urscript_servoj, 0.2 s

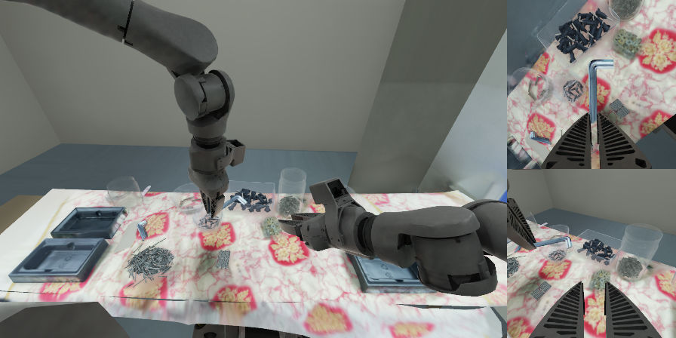R joints -100 -70 -2 -161 97 -39 -51, 149 -73 144, 69 38 -62, 47 -88 -2, 36. L joints -46 29 133 -112 -149 55 37, 185 137 145, 15 10 -98, -69 -70 -18, 12. Base. Camera -233 26 557, 84 -1 -54, -1 -100 0
servoj([-1.7479, -1.2246, -0.0312, -2.8056, 1.6916, -0.6855, -0.8939]) # right
rq_move(179) # right
servoj([-0.7948, 0.5058, 2.3221, -1.9527, -2.6009, 0.9570, 0.6508]) # left
rq_move(230) # left
set_base([0.000, 0.000, 0.0000])

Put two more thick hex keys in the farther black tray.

servoj([-1.5547, -1.1542, -0.2429, -2.7865, 1.6431, -0.7284, -0.9229]) # right
rq_move(175) # right
servoj([-0.7612, 0.4395, 2.2545, -1.9414, -2.5282, 0.9982, 0.6077]) # left
rq_move(240) # left
